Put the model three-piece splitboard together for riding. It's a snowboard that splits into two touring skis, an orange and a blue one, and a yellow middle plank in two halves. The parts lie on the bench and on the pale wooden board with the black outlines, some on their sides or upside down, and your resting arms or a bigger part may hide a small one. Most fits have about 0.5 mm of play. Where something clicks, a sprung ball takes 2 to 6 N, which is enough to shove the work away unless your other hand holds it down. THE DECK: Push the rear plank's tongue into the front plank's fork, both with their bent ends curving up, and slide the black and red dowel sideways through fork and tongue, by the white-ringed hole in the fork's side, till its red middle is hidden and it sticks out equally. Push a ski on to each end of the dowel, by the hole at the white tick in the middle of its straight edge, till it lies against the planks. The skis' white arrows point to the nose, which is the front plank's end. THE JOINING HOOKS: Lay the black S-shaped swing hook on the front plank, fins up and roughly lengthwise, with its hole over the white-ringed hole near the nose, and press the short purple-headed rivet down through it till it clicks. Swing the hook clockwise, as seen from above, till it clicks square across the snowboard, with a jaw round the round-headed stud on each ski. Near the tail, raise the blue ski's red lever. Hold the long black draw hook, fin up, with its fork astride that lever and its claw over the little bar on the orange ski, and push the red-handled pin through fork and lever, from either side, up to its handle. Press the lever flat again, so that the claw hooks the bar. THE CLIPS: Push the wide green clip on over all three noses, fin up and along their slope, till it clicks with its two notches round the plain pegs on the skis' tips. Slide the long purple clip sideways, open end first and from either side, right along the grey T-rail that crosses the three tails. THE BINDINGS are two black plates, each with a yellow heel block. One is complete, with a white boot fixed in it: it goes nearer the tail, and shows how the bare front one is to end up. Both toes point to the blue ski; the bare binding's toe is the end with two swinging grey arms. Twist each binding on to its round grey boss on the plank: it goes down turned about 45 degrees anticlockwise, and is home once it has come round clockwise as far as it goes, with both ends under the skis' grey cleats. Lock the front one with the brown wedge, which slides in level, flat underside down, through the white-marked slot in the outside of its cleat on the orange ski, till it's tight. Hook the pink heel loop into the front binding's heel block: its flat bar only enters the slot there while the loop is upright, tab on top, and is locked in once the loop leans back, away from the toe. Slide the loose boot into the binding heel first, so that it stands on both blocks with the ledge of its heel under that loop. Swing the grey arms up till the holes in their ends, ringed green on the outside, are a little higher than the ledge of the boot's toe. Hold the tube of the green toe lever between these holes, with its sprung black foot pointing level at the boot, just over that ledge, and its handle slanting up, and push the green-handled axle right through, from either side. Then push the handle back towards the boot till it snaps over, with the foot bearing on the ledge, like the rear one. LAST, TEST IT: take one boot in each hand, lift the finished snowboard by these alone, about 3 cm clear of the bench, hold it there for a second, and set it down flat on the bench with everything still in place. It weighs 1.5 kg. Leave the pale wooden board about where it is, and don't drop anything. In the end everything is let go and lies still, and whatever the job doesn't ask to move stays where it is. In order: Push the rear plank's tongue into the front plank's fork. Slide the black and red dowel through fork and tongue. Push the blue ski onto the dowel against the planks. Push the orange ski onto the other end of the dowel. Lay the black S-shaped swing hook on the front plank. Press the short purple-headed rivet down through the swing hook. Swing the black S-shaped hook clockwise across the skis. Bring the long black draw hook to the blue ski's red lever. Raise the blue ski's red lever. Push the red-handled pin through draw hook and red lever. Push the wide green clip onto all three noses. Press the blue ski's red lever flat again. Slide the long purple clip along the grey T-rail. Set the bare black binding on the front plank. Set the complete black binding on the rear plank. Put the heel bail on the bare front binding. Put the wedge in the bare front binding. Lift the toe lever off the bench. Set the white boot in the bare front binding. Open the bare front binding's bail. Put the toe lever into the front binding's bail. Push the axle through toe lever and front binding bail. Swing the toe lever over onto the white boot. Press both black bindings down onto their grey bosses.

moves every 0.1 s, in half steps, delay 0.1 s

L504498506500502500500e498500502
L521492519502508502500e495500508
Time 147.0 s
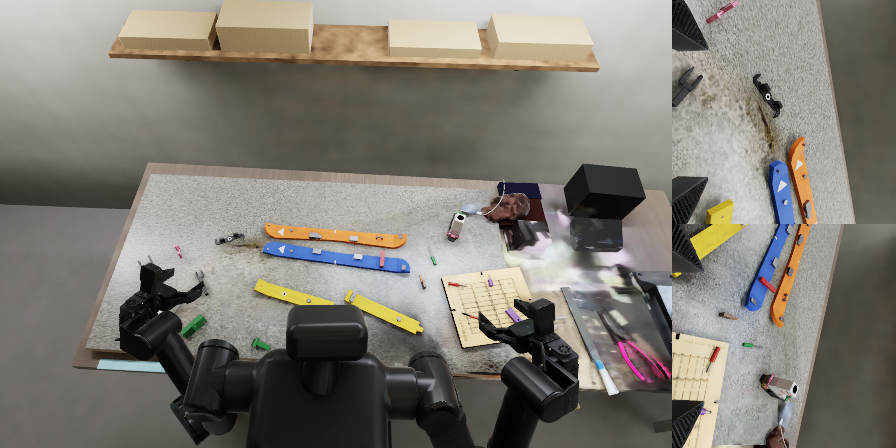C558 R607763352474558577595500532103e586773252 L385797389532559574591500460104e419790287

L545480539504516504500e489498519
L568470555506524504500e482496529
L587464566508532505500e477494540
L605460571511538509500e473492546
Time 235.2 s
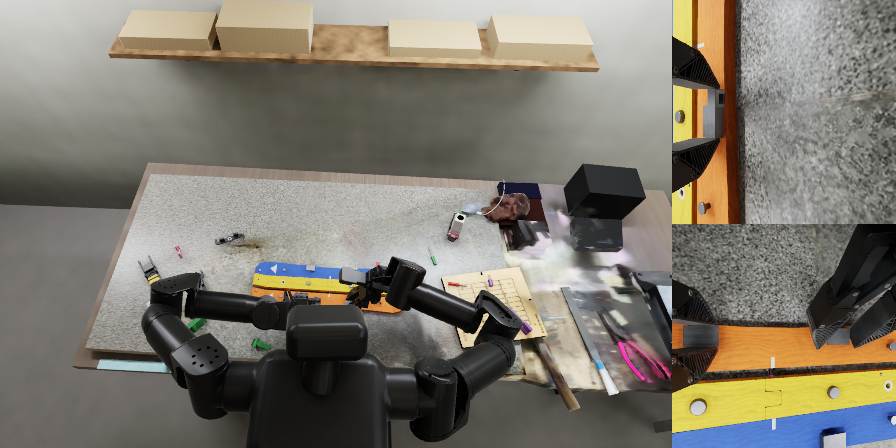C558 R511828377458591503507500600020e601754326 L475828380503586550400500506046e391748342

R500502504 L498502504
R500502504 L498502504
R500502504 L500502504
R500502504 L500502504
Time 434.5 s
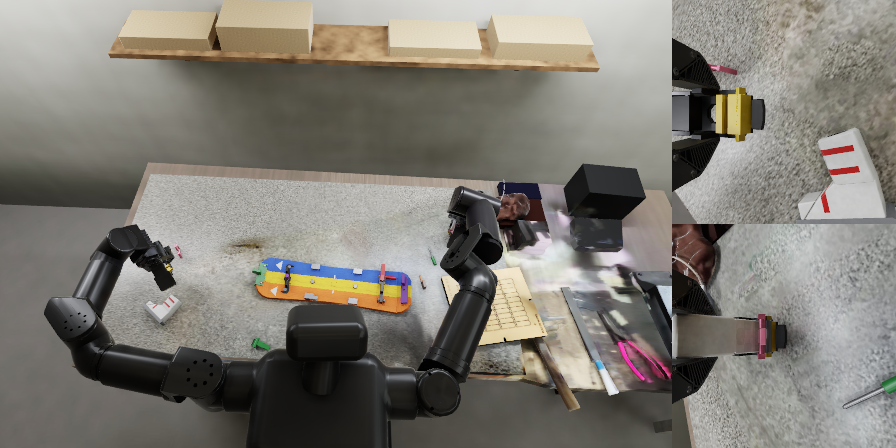C558 R614810452520587545408500539033e582719354 L351811406480594528419500442044e365721315

L504500504e502500504
L517500519502500502490e505502512
L537498541504502504490e508502524
L564498558506504502490e513504535
L583498570508504503490e517506543
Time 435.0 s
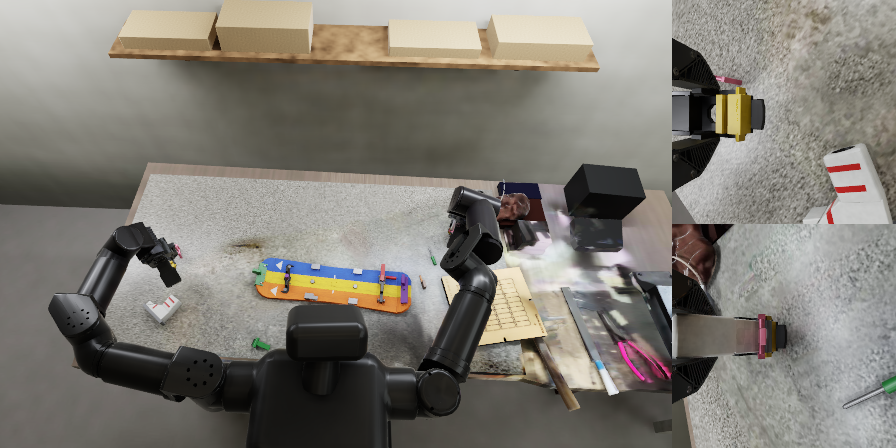C558 R614810452520587545408500539033e582719354 L356810413478593531419500441044e366721319

L604498579510504503490e524506550
L626498579510504501490e528506558
L642498574510504501490e535508564
L657494569510504501490e541508567
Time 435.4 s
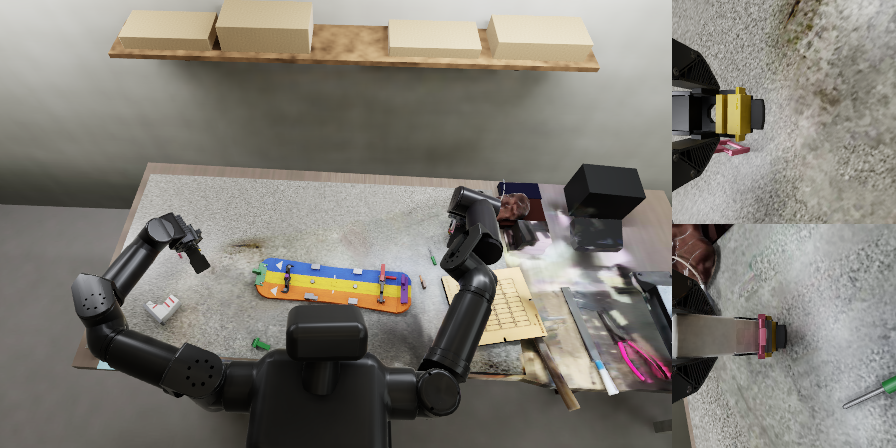C558 R614810452520587545408500539033e582719354 L374809426476590537419502441044e370722327

L672498554508504499490e547508569
L681500535506502498490e553510568
L686502517504500496490e559510568
L686504497502500496490e563508566
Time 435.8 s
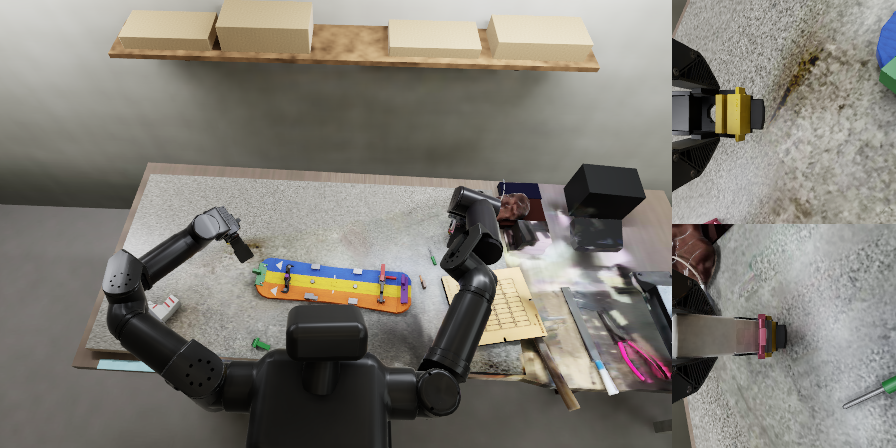C558 R614810452520587545408500539033e582719354 L407808436476588542420507440044e380724340

L683508477498500496490e567508561
L676506459496500494490e570508557
L664506444494498494490e570508551
L649510429492498497490e571508545
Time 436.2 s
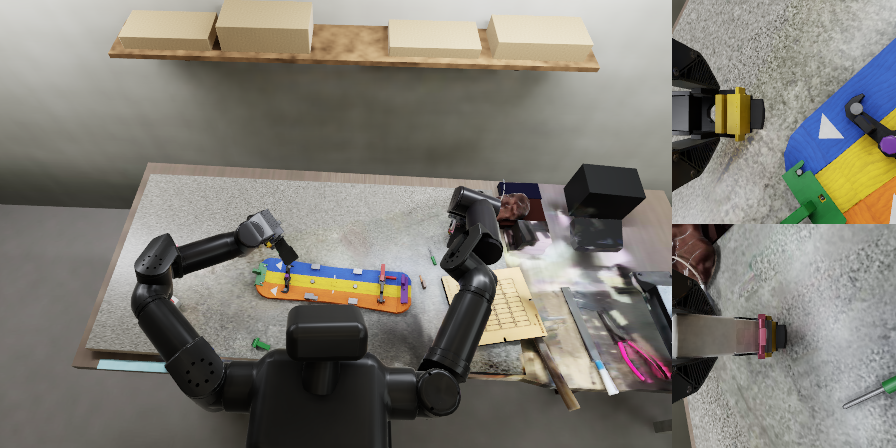C558 R614810452520587545408500539033e582719354 L444809429477589539423508436044e394725353

L635512420492498497490e571508541
L616512414490498499490e567506533
L600510413488498499490e562506528
L584508418490498499490e556504522
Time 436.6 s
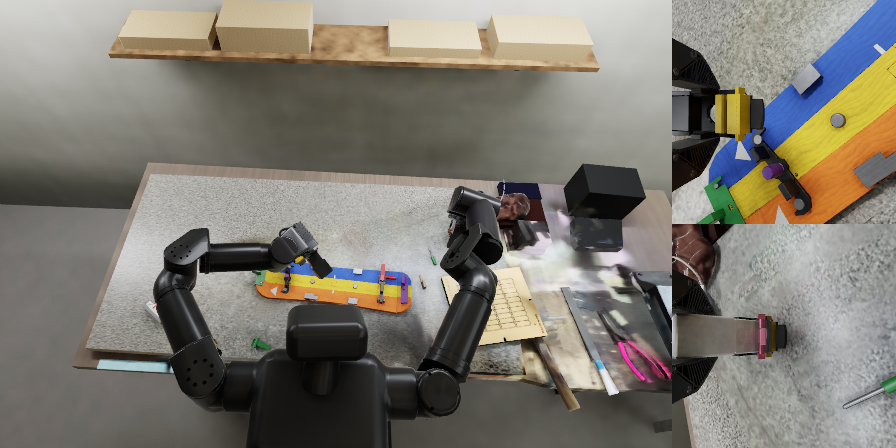C558 R614810452520587545408500539033e582719354 L464810415477592533426505433044e405726359

L567506425492500501490e549504517
L552506436492500501490e539504513
L537504453494500500490e531502510
L522504472e518502505
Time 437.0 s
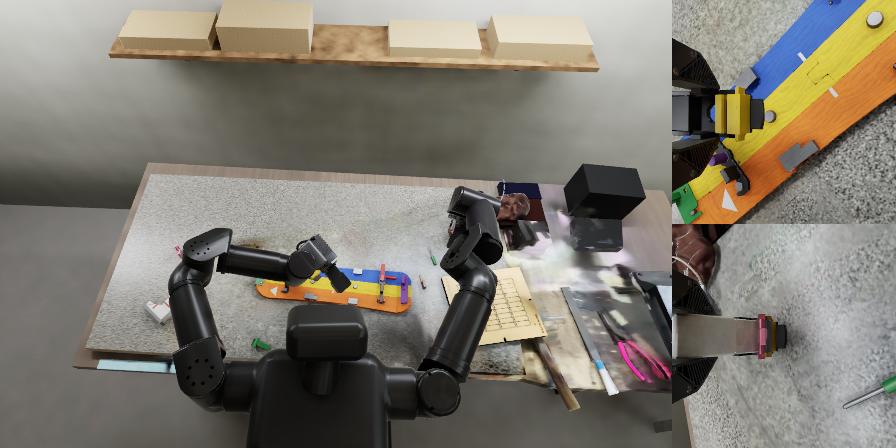C558 R614810452520587545408500539033e582719354 L476811402476593527428501431044e414727362

L511502487e508502501
L504500498
hold
hold
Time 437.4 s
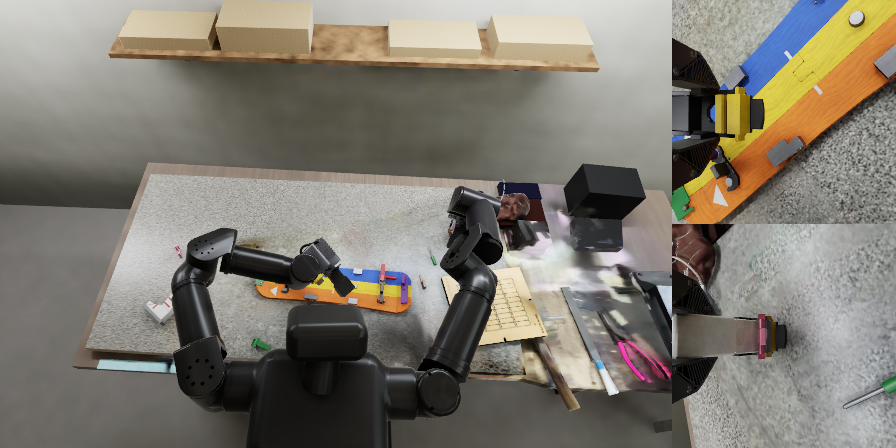C558 R614810452520587545408500539033e582719354 L477811399476594526427501431044e416729363

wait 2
L504532500e506518500
L504590498498500498490e516548495
L499608490e516558493
L495566486e510536493
L502520494
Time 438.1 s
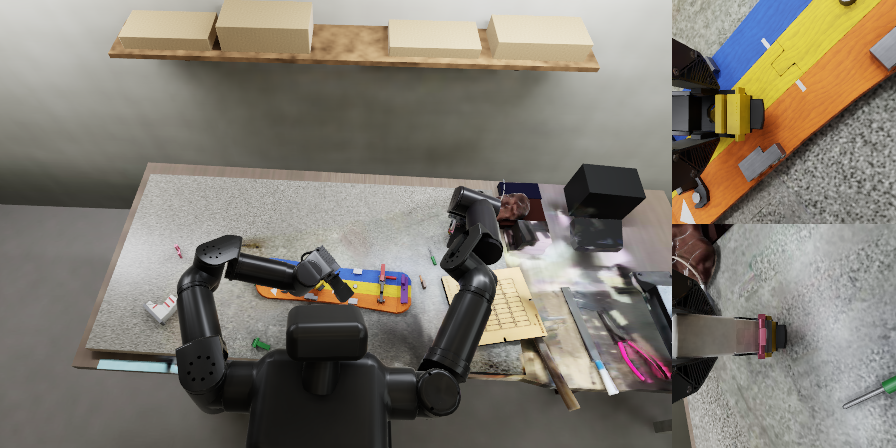C558 R614810452520587545408500539033e582719354 L477826398476594525427500431044e418734362

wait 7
L500502500
L500504500
L500504500
L500504500
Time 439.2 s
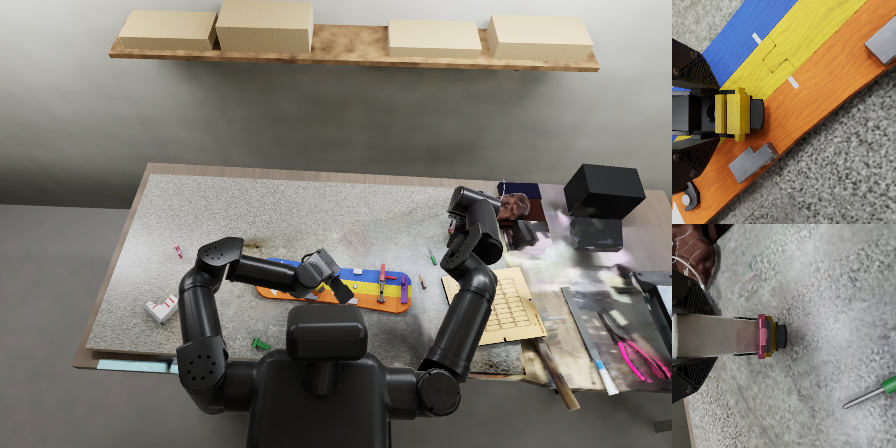C558 R614810452520587545408500539033e582719354 L478827399477594525427500431044e418736362

L500504500
L500504498
L500504498500508500490
L500504500500516500490
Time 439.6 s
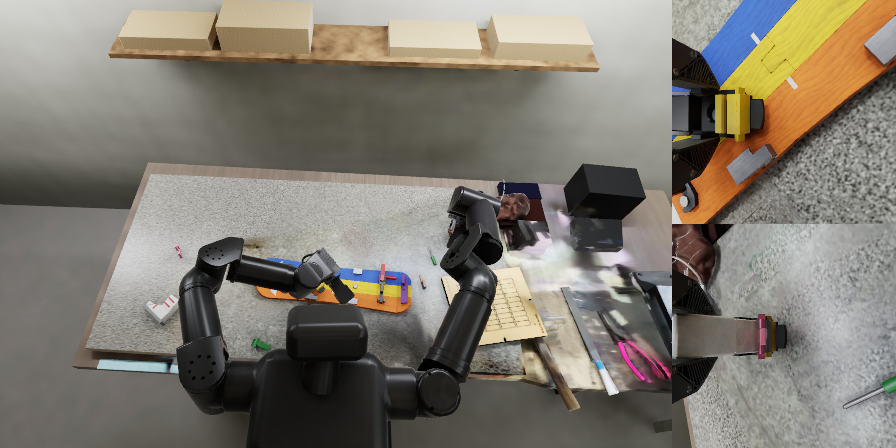C558 R614810452520587545408500539033e582719354 L478827399477594526426501433044e418735362

L496504500498520500490
L496504500500520500490
L498504500500520500490
L498504500500520502490
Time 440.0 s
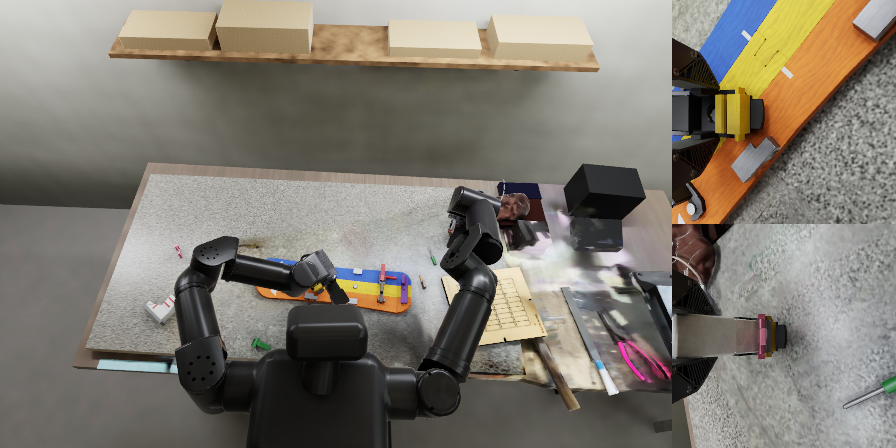C558 R614810452520587545408500539033e582719354 L478828399481594528418500442044e416734361

L498502500500518500490
L500502500500518500490
L498500500500520500490
L500500500500520500490
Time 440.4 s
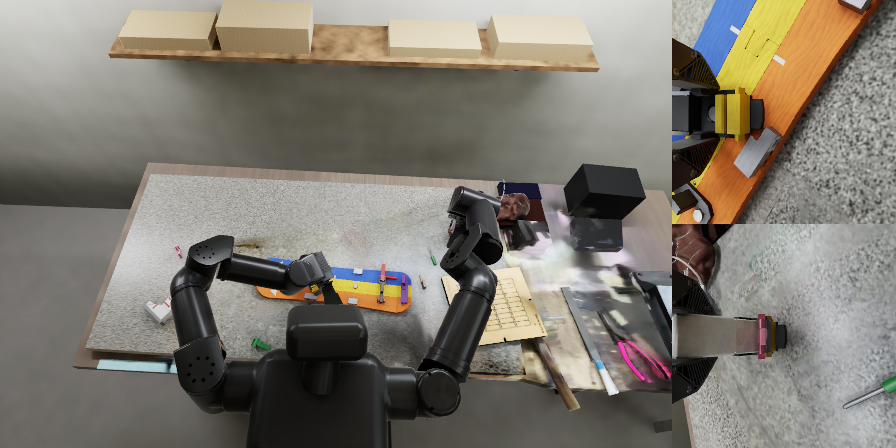C558 R614810452520587545408500539033e582719354 L478829399484594530411500454044e413732361

L498500500500512500490
hold
hold
hold
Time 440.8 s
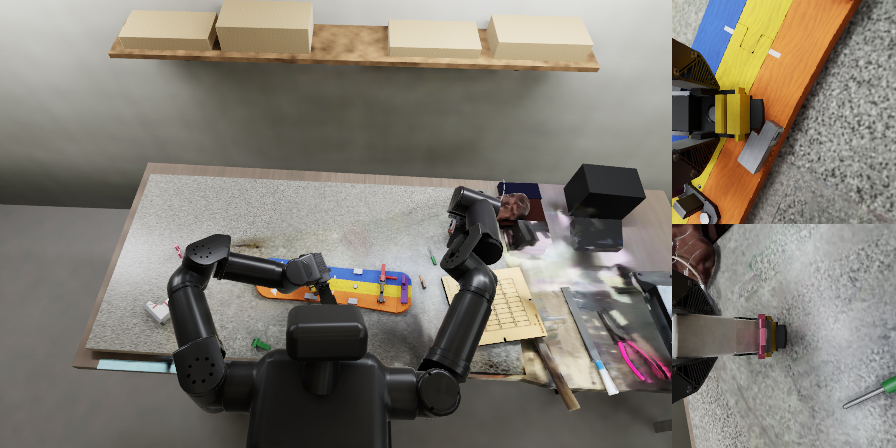C558 R614810452520587545408500539033e582719354 L478829399487594531408500461044e412731361

hold
L500500500500508500490
L500500500500518500490
L500500500500522500490
L500500500500522500490
L500500500500522500490
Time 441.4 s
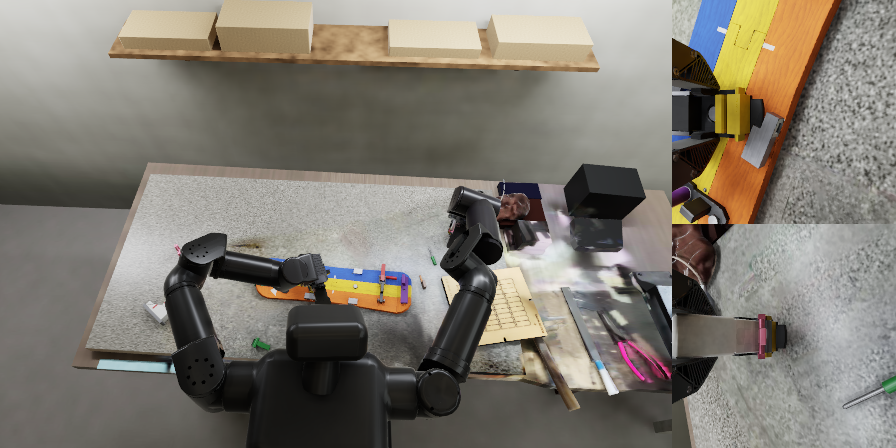C558 R614810452520587545408500539033e582719354 L479829399491594533404500473044e410729360

L500500500500520500490
L500500500500520500490
L500500502500522500490
L500500502500522500490
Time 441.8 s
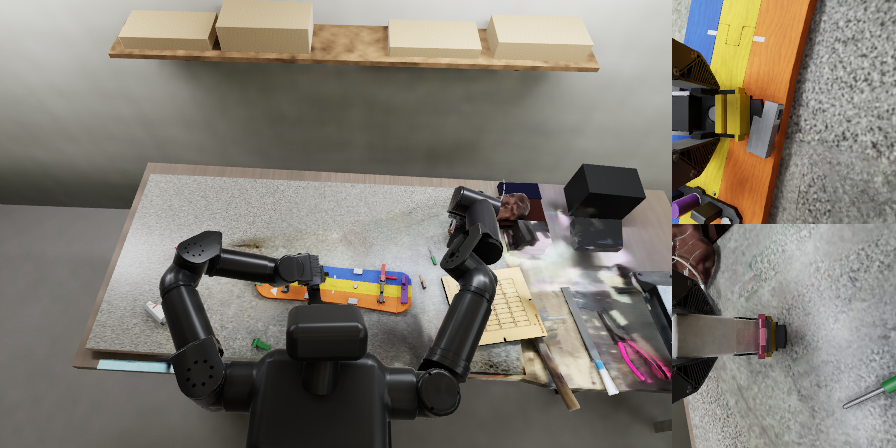C558 R614810452520587545408500539033e582719354 L479828399497594534400500490044e408726360

L500500500500522500490
L500500500500522500490
L500500500500520500490
L500500502500520500490
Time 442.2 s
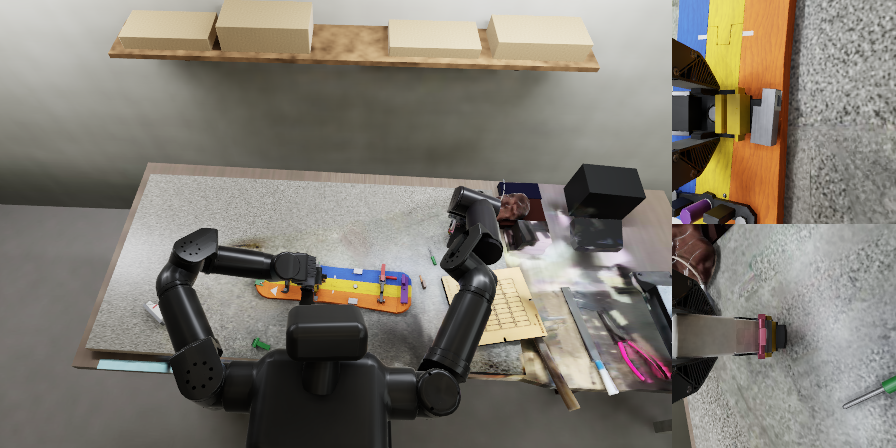C558 R614810452520587545408500539033e582719354 L479828399502594534400500504044e406723360

L500500500500522500490
L500500500500512500490
hold
hold
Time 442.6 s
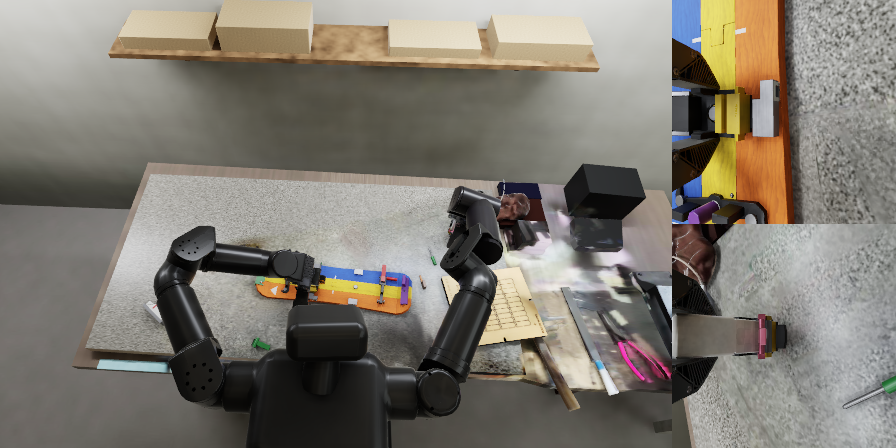C558 R614810452520587545408500539033e582719354 L480828399506594534401501515044e406721360

hold
L498502500500500500514
L498502500500500500514
L498500500500500500513
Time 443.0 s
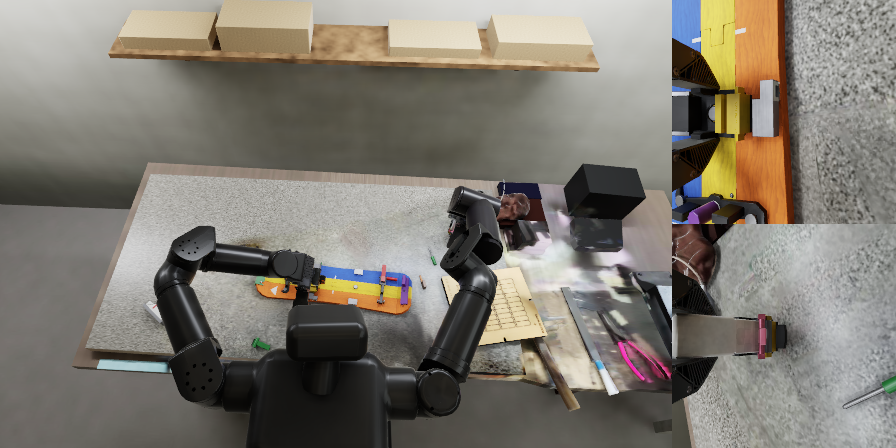C558 R614810452520587545408500539033e582719354 L480829399506594534401501516048e406721360

L500500500500500500506
hold
hold
hold
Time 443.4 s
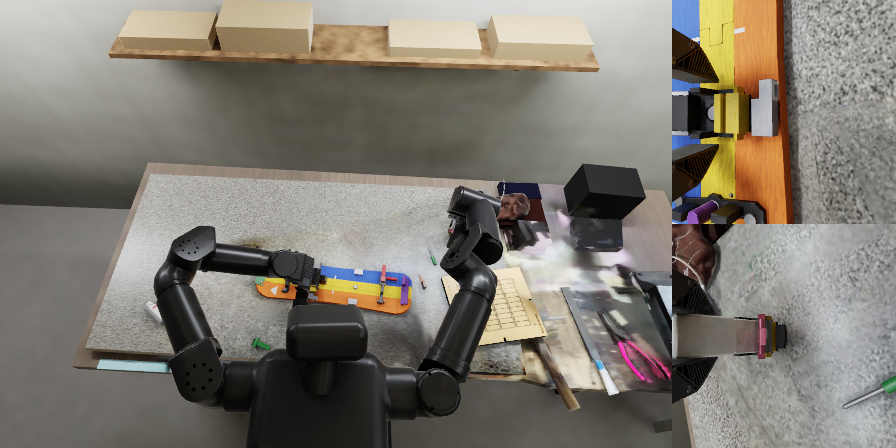C558 R614810452520587545408500539033e582719354 L480829399506594534401500516056e406721360

hold
L498488498
L498476494
L498470494
L500468494
L500468494
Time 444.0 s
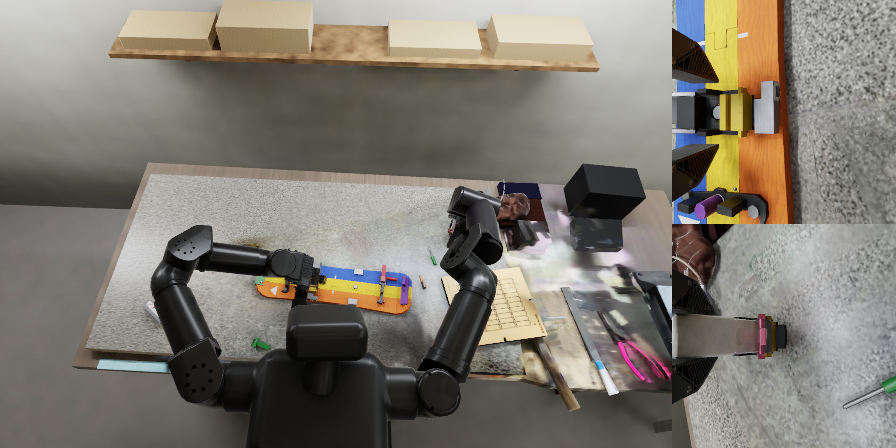C558 R614810452520587545408500539033e582719354 L479825398506594533401500516056e404719359

L500468496
L500468498
L500468500
L500478502
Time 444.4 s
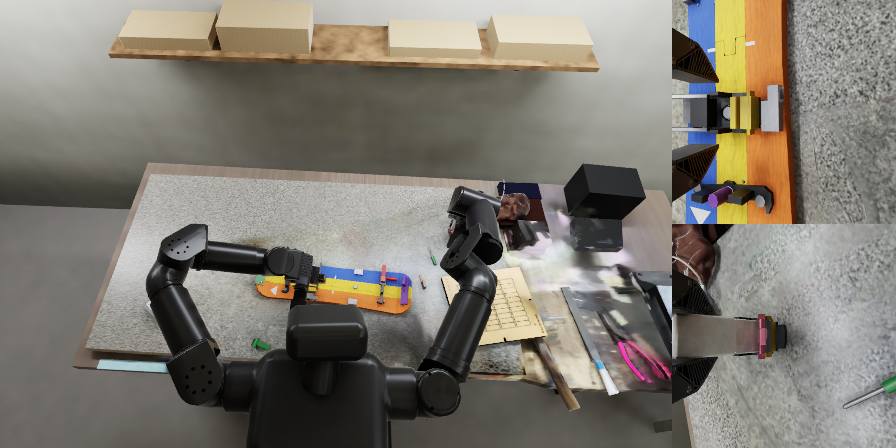C558 R614810452520587545408500539033e582719354 L479819396506594533401500516056e402717358

L500478504
L498474502
L500468504
L500468504
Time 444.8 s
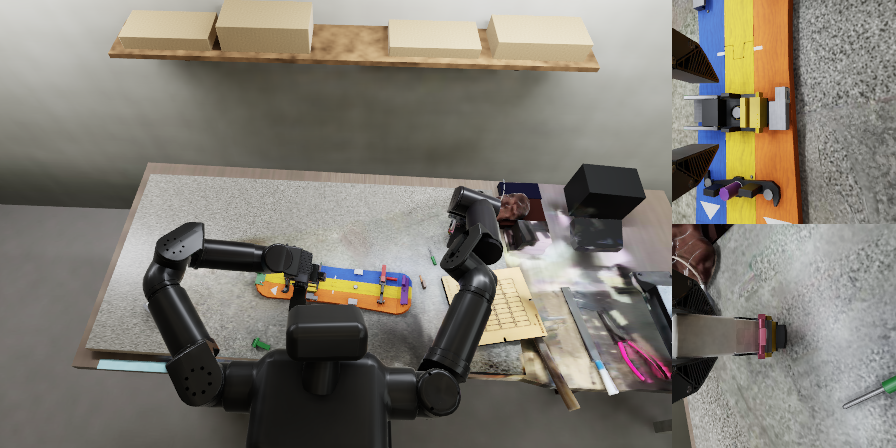C558 R614810452520587545408500539033e582719354 L479814396506594533401500516056e401714358

L500478504
L500490504
hold
hold
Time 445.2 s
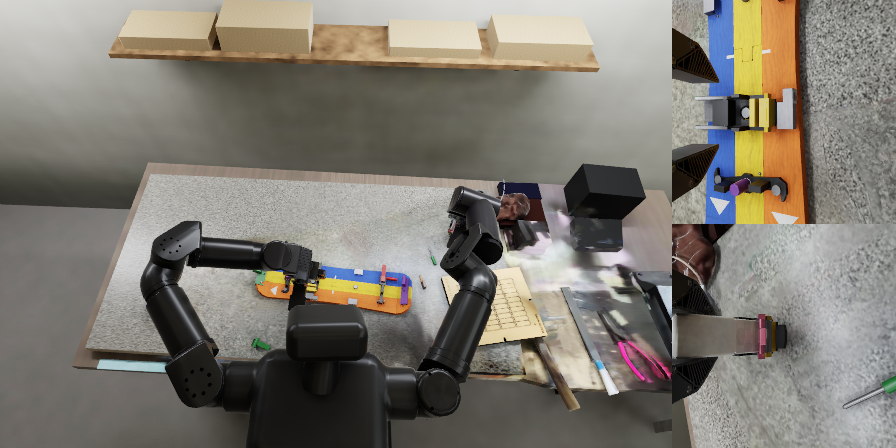C558 R614810452520587545408500539033e582719354 L479812397506594534401500516056e401713357

hold
L493498509e498498498
L472502534502496500500e492496495
L439504571504490502500e481494489
L399506597506484502500e471494482
L364506614506480502500e462492475
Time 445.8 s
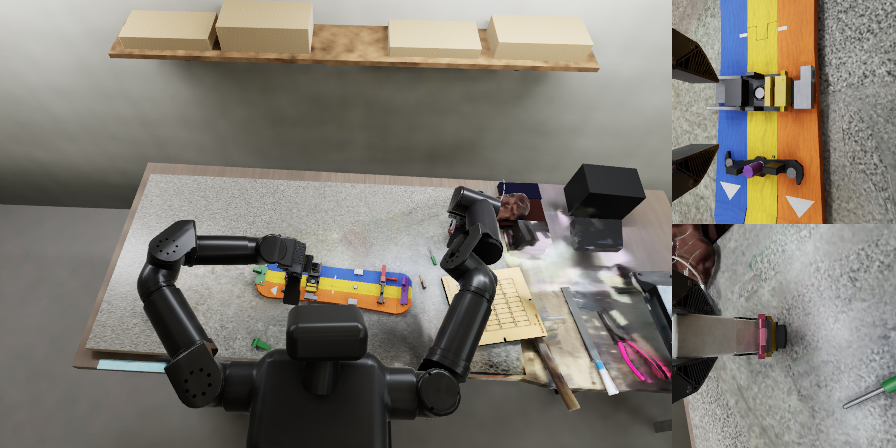C558 R614810452520587545408500539033e582719354 L471813405505594535401500513056e398712356

L324504619506476504500e456492471
L292498613506472504500e453492465
L266494593502470504500e451492461
L248488566500468504500e453494459
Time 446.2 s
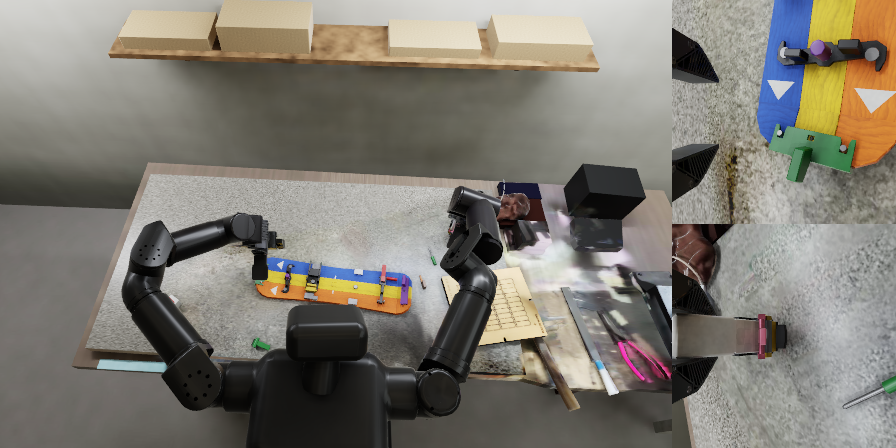C558 R614810452520587545408500539033e582719354 L436813427498592538400499498056e390711350

L244484536500466502500e453496457
L252484504498466500500e455498455
L268484478498466498500e461500459
L299484462498470498500e467500462
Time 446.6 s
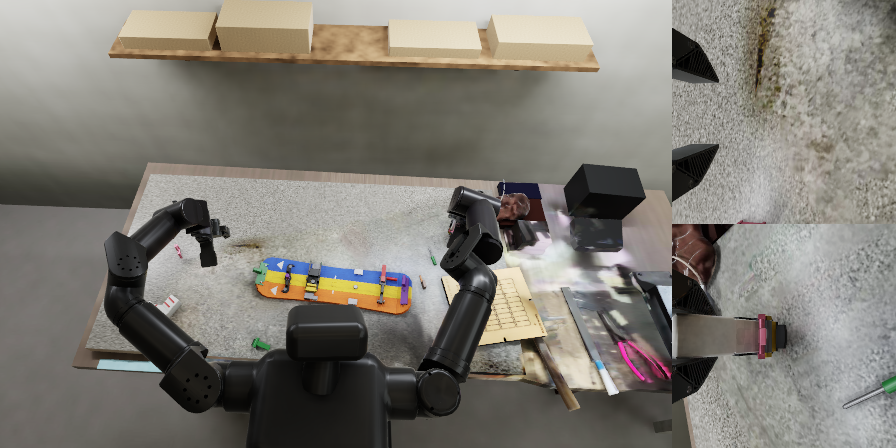C558 R614810452520587545408500539033e582719354 L382811431489593535404499474056e380710341

L334486454496474498500e474502470
L381488460498480496500e482502477
L428492473500486498500e489502485
L469496488e496500494
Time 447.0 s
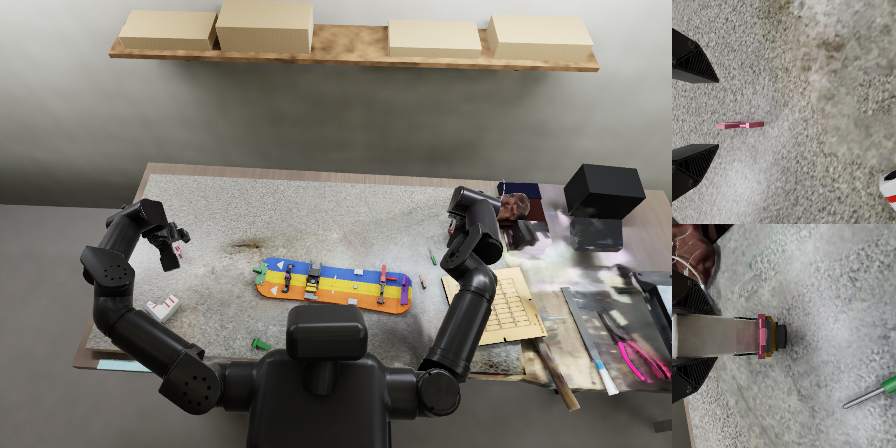C558 R614810452520587545408500539033e582719354 L359809424487594531408500461056e376710336

L494498496
hold
hold
hold
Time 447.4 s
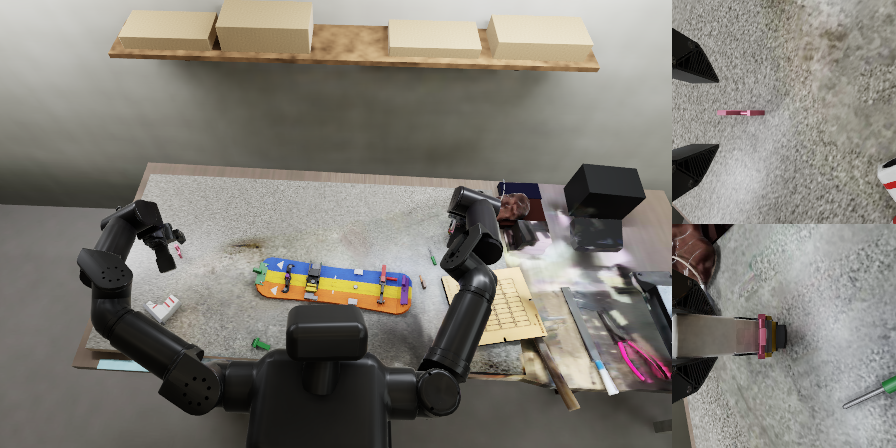C558 R614810452520587545408500539033e582719354 L356808423486594531409500460056e376710335

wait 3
L498510506500502500488
L497520510500502500488
L497528510498502500477
L499530508498502500482
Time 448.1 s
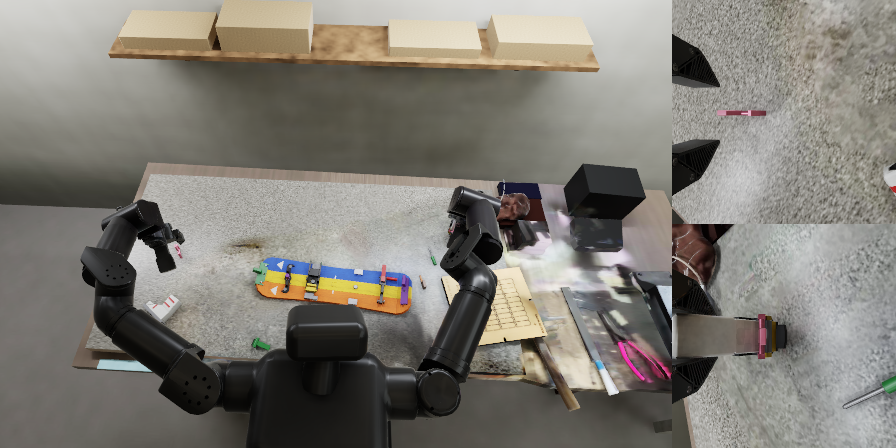C558 R614810452520587545408500539033e582719354 L356811425487594532408501460043e377711338

L499530508498500502479
L499530508498500502486
L500520504498502500491
L500520502
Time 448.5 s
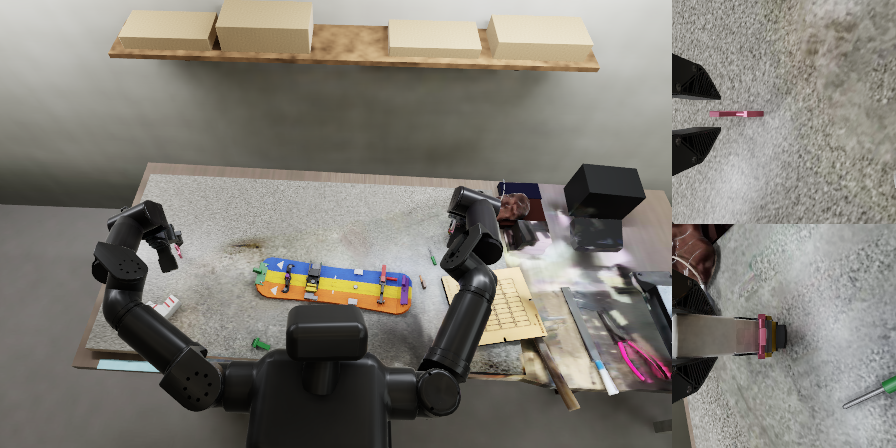C558 R614810452520587545408500539033e582719354 L355815426487594531408500460023e380714341

L498522504
L498520504
L498518504
L500518504
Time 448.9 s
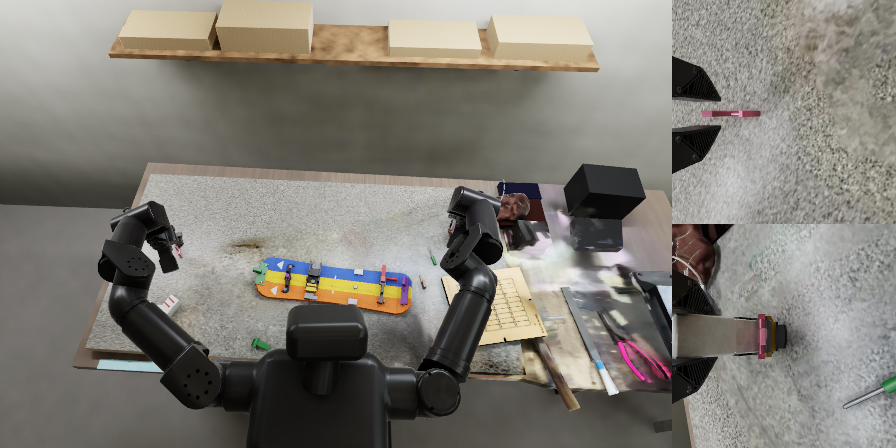C558 R614810452520587545408500539033e582719354 L355818427487594531408500460022e382716344

L500520504
L500514502
L502512502
L502510502
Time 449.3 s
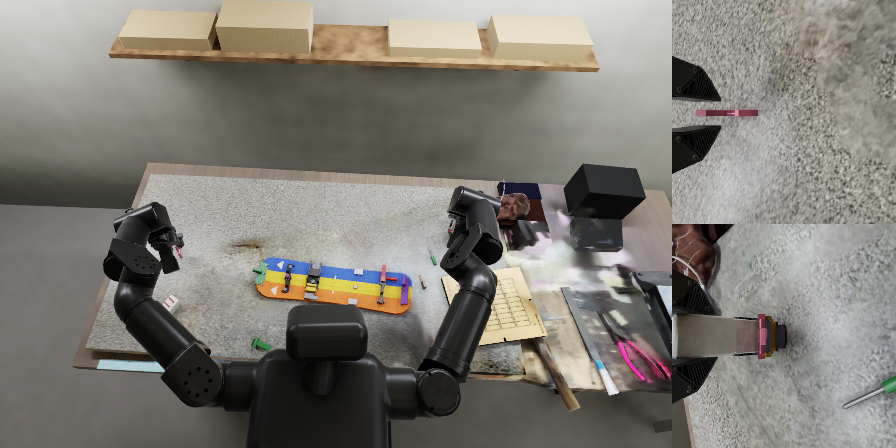C558 R614810452520587545408500539033e582719354 L354821428486594531408500460022e384718345

L502508502500500500477
L502504502500500500477
L502502500500500500485
L502502500500500500495
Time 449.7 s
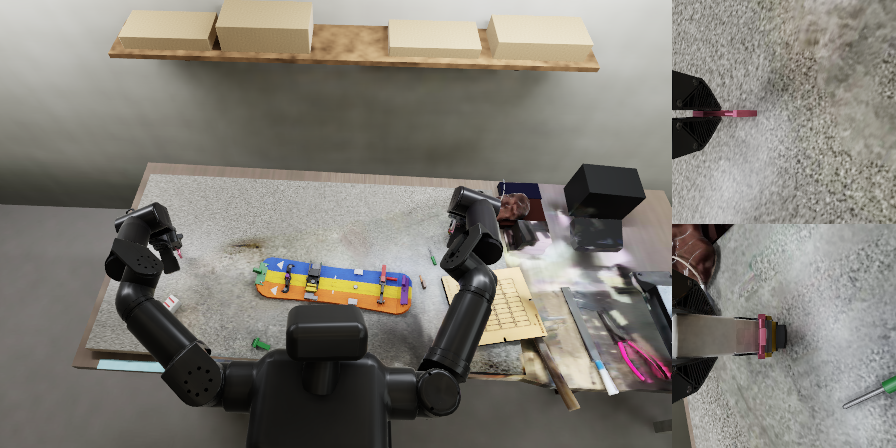C558 R614810452520587545408500539033e582719354 L354822428486594531408500460006e384718345

L502502500500500500495
L502502500500500500495
L502490500
L502478500
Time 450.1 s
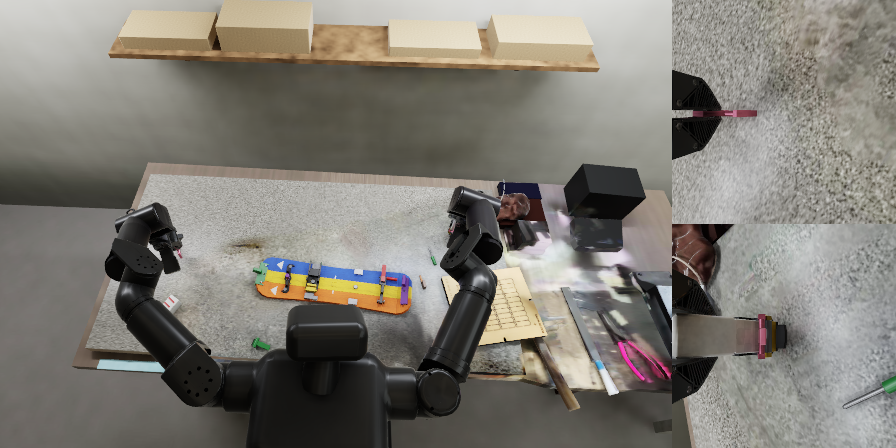C558 R614810452520587545408500539033e582719354 L354822428486594531408499460006e384718345

L502468502
L500466504
L500478504
L500490504
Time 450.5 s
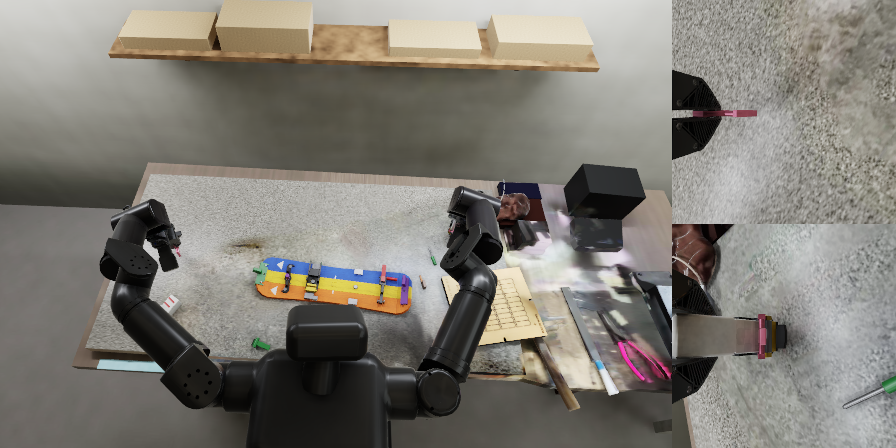C558 R614810452520587545408500539033e582719354 L355817428486594531408499460006e383715344

hold
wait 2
R500498498e508492497
R497496492498498500490e514484495
R495492486498496500490e519472491
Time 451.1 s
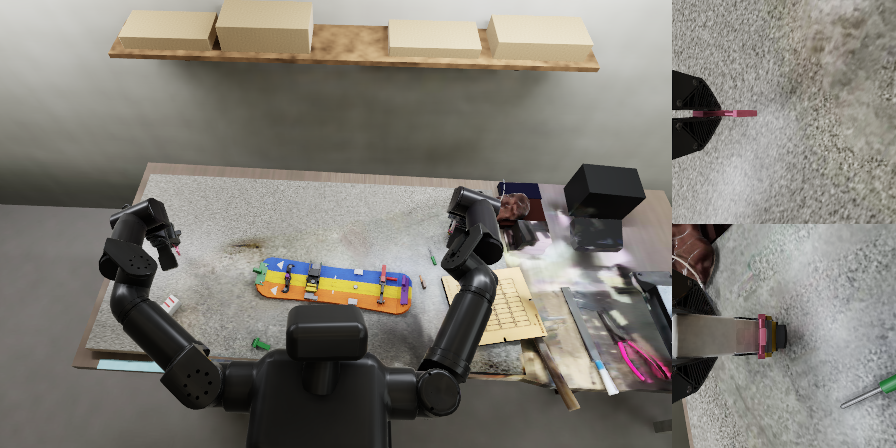C558 R613810452519587545408501539033e583718353 L355816428486594531408500460006e383715344

R491486481496494500490e527460486
R486482473496490498490e533454480
R476476472496488500490e536448475
R460470471498484502490e538448469
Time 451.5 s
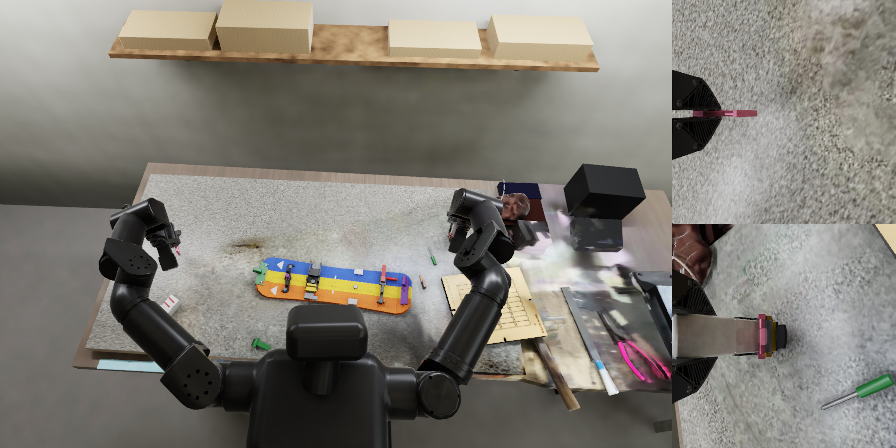C558 R611809447518589543406503533033e588711350 L355816428486594531408500460006e383715344

R454464471500482500490e540448465
R442460470502482502490e537450461
R434458473504480504490e535454461
R434456475504480502490e533460462
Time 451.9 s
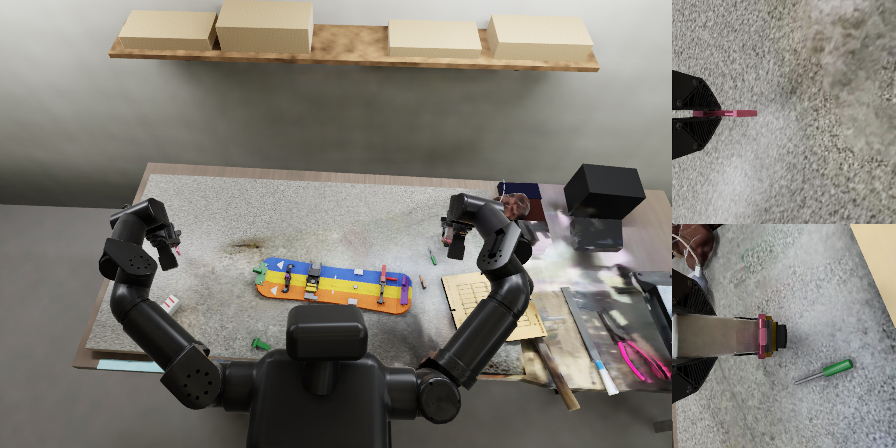C558 R602803440512589544402503521033e596701343 L355816428486594531408500460006e383715344

R438456476506482502490e530468464
R441458482506484504490e524474466
R455466485506488502490e518480475
R471478492504492500490e511488483
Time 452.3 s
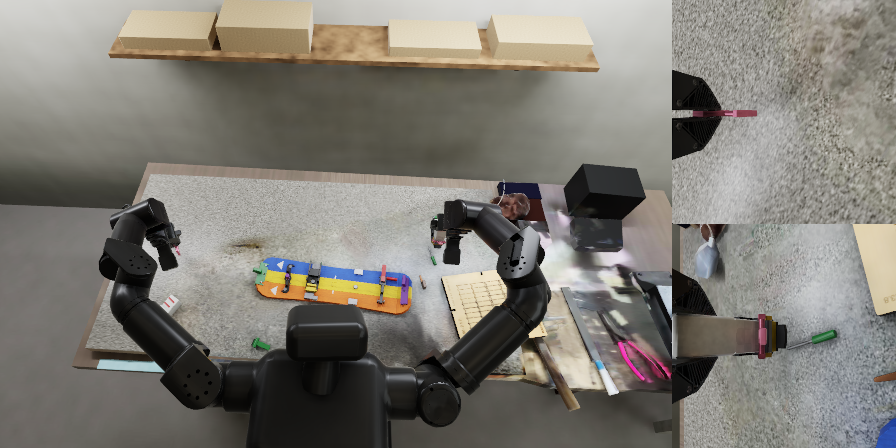C558 R590796435506588548400502509033e601695337 L355816428486594531408500460006e383715344

R486490497e506494494
R496496500
hold
hold
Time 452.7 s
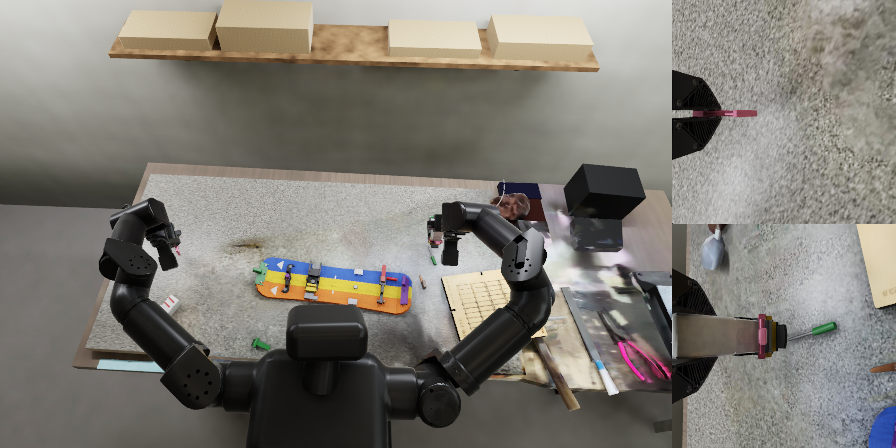C558 R588794434505587549400502507033e602694335 L355816428486594531408500460006e383715344

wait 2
R488502495500496502490e502500498
R453510481498486502490e504504498
R405522461494474502490e504506500
R361528438492462503490e502510502
R336526417492452505490e504512502
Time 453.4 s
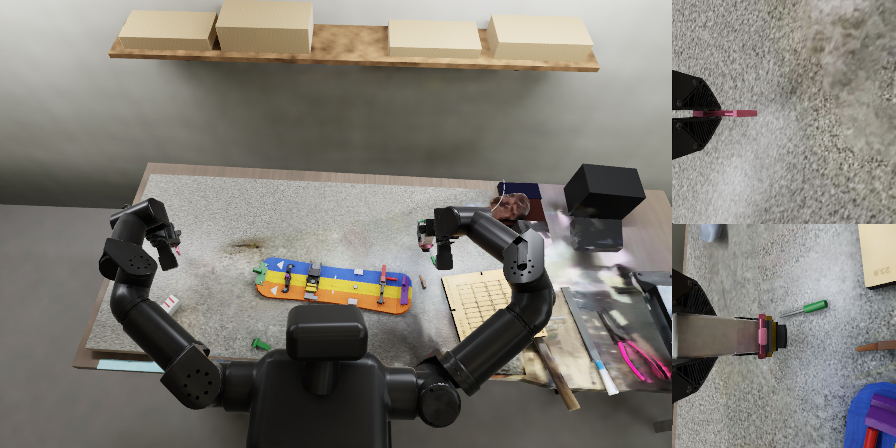C558 R575796429498588548400501494033e603695335 L355816428486594531408500460006e383715344

R325518402494446504490e506512500
R324506392498444504490e506512500
R335496385502446506490e506512498
R356488388504448506490e506512498
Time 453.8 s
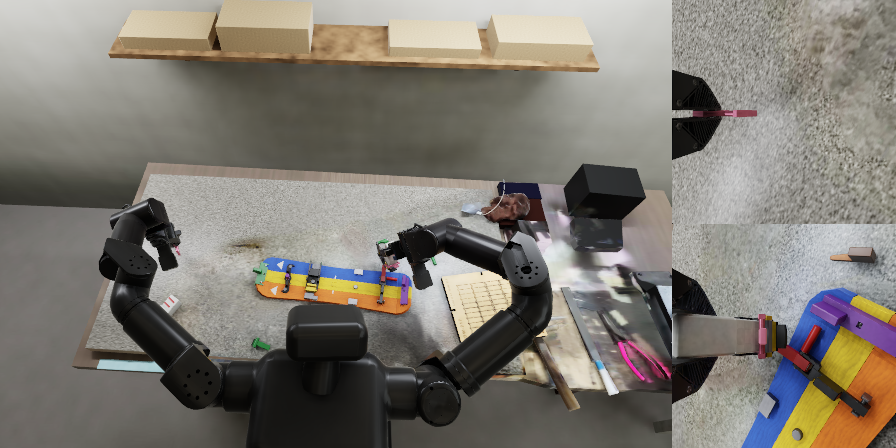C558 R537798407477588542412499453033e603697335 L355816428486594531408500460006e383715344

R383484402506456504490e506510498
R414484422506466504490e504508500
R450490447502480504490e504506498
R480498475500492502490e502504500
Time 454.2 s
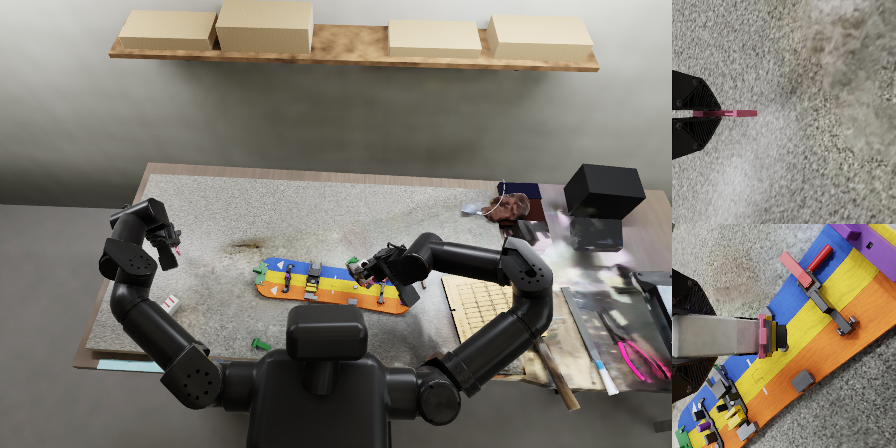C558 R520795393466586539425500434033e604698335 L355816428486594531408500460006e383715344

R495502492
hold
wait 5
R500530504e495514510
R500588506e488542525
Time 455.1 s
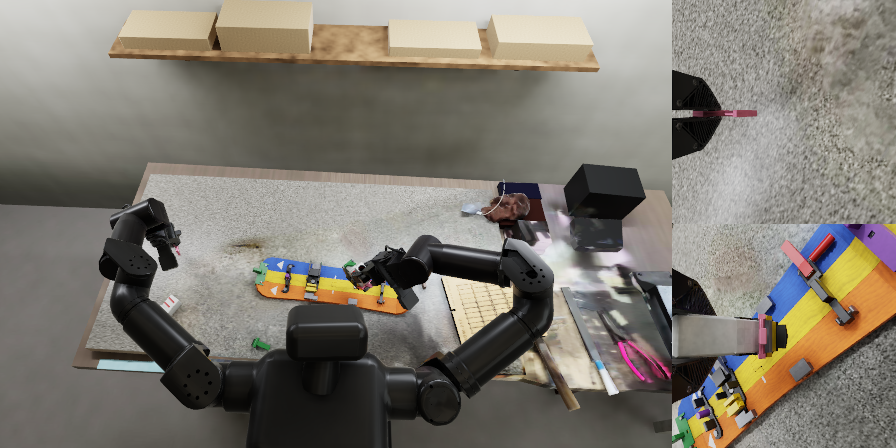C558 R518796392464585538426500432033e604700335 L355816428486594531408500460006e383715344

R502610496e486552529
R503572484494500498490e491532517
R501522492
hold
